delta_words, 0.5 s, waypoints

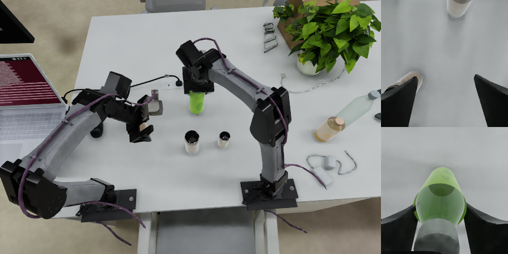R 17 699 531, -5 88 47, 100 2 7, 64. L -164 678 354, 63 77 10, 18 -1 -98, 86. Camera 853, -1 88 47, 100 2 0

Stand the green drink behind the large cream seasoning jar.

R right 2 down 15 away 4 tipaway 1 cw 1 tipright 2 close 41 L right 0 tipaway 0 open 1
